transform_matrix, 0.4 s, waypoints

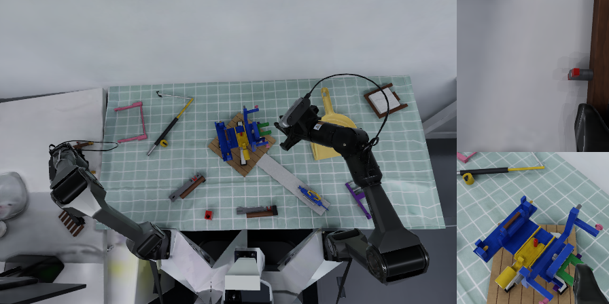R 324 -109 306, 48 60 -64, 79 -62 1, 19. L 249 617 14, -5 21 -98, 98 22 0, 10. Camera 0 -11 1062, 30 6 -95, 1 -100 -6
right matrix: 0.392 0.786 0.479 0.324 0.506 -0.619 0.601 -0.109 0.768 0.007 -0.640 0.306; gripper: 0.019
left matrix: -0.213 0.976 -0.052 0.249 0.953 0.219 0.210 0.617 0.217 -0.004 -0.976 0.014; gripper: 0.010

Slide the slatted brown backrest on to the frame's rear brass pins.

right matrix: 0.392 0.786 0.478 0.324 0.507 -0.618 0.601 -0.109 0.768 0.007 -0.641 0.306; gripper: 0.018
left matrix: -0.216 0.975 -0.055 0.248 0.952 0.223 0.208 0.615 0.215 -0.007 -0.976 0.051; gripper: 0.000
